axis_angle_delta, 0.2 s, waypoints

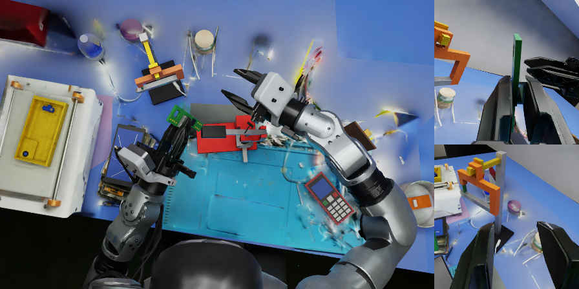R 355 -16 239, 50 83 -26, 86 -50 5, 35. L 283 66 237, 89 -41 18, -45 -77 45, 9. Camera 159 8 873, 14 0 -99, 4 -100 1

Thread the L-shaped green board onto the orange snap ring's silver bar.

right position: 0.9 1.9 -1.6; rotation: -0.28 0.91 0.31 1.9; gripper: 3.6
left position: -0.6 2.5 -0.5; rotation: 0.51 0.07 0.86 5.8; gripper: 0.0
